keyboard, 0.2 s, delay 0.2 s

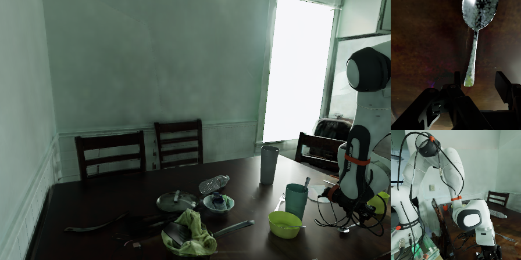R 651 537 859, 31 94 17, -46 -2 89, 48. Camera 573, 1 22 98, 100 -2 0

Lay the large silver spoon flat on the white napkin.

> d1 f4 s1
